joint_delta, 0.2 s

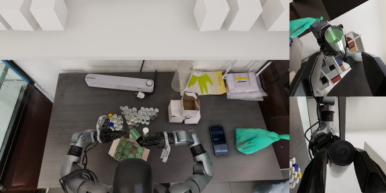R joints -46 -47 21 7 -9 -75 30, 206 -12 237, -15 99 -1, 7 2 100, 30. L joints -45 59 -26 16 -96 61 -75, 244 76 222, -4 -93 36, -42 34 84, 51. Camera 53 -16 1038, 42 -1 -91, 0 -100 1

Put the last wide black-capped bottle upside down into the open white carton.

R479511499500497487499470 L504497502510481514498501
